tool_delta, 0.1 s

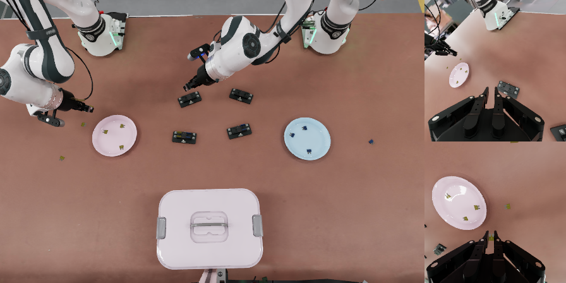R -522 942 492, 21 95 23, -92 11 38, 16. L -113 887 554, -61 79 12, 62 37 69, 18. Camera 1034, -2 94 35, 100 2 0

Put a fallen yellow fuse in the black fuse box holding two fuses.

R474460496503490507484 L500500500500500500499
